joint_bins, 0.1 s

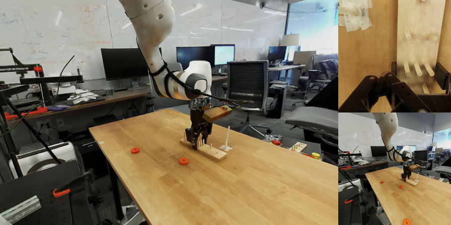R joints 5 48 6 -99 -8 146 -81, 647 123 14, 0 0 -100, -99 -11 0, 54. Camera 212 -358 371, 49 82 -30, 84 -53 -6

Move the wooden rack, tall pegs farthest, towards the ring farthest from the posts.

128 119 126 119 132 128 144 43
